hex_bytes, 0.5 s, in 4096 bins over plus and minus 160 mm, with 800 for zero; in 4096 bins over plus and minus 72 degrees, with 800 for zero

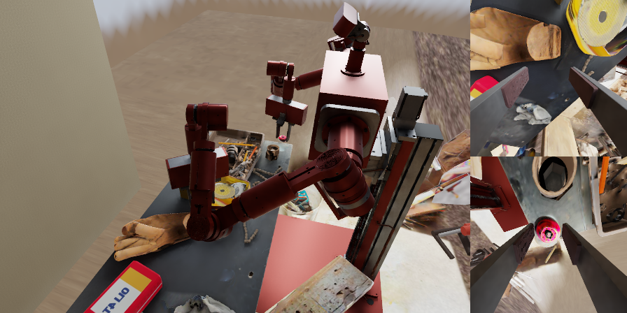R 199 795 1126, -1 100 1, -83 -1 55, 40. L -103 708 669, 1 100 -1, 94 -1 33, 59. Camera 865, 0 63 78, 100 1 0

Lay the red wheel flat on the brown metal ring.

B1B8677E97FF7FD7FFFFF8008008008008008005D9
